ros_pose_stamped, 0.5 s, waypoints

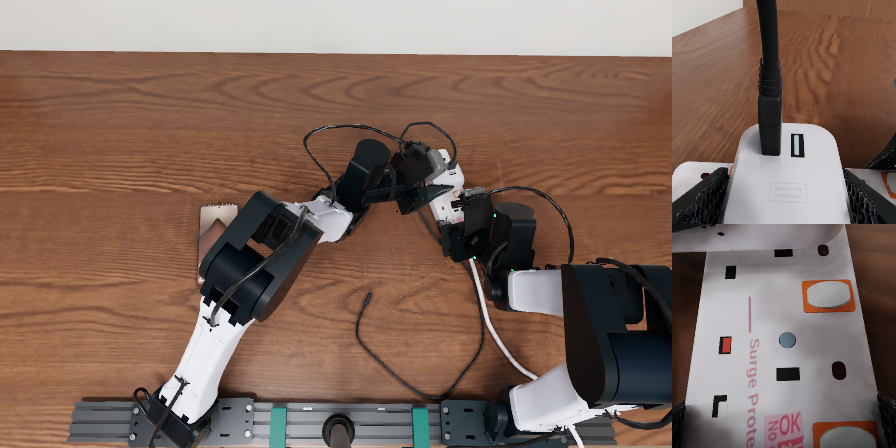R 364 -221 18, 72 20 -67, 28 -96 1, 69. L 427 -178 78, 27 -94 -23, -96 -28 2, 50. Camera 54 29 802, 36 -1 -93, 1 -100 2
right_pose: {position: {x: 0.3644, y: -0.2209, z: 0.0180}, orientation: {x: -0.904, y: -0.131, z: -0.403, w: 0.052}}
right_gripper: {position: 0.0690}
left_pose: {position: {x: 0.4272, y: -0.1782, z: 0.0780}, orientation: {x: 0.630, y: -0.466, z: 0.493, w: 0.378}}
left_gripper: {position: 0.0503}

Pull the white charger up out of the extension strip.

right_pose: {position: {x: 0.3640, y: -0.2205, z: 0.0178}, orientation: {x: -0.905, y: -0.126, z: -0.402, w: 0.056}}
right_gripper: {position: 0.0517}
left_pose: {position: {x: 0.4268, y: -0.1758, z: 0.0817}, orientation: {x: 0.626, y: -0.461, z: 0.497, w: 0.384}}
left_gripper: {position: 0.0930}
